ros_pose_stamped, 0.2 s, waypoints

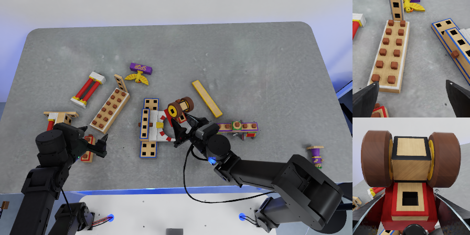R 312 -18 157, 77 64 -5, 57 -71 -42, 52. L 269 264 135, 73 -29 -62, -37 -93 -1, 77. Camera 5 -8 847, 41 0 -91, -1 -100 0
right_pose: {position: {x: 0.3124, y: -0.0180, z: 0.1571}, orientation: {x: -0.718, y: -0.096, z: -0.583, w: 0.369}}
right_gripper: {position: 0.0516}
left_pose: {position: {x: 0.2694, y: 0.2640, z: 0.1348}, orientation: {x: 0.882, y: -0.171, z: 0.431, w: 0.079}}
left_gripper: {position: 0.0768}

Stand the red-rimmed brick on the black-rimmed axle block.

right_pose: {position: {x: 0.3124, y: -0.0180, z: 0.1570}, orientation: {x: -0.718, y: -0.096, z: -0.583, w: 0.369}}
right_gripper: {position: 0.0102}
left_pose: {position: {x: 0.2490, y: 0.2838, z: 0.1269}, orientation: {x: 0.912, y: -0.126, z: 0.387, w: 0.058}}
left_gripper: {position: 0.0771}
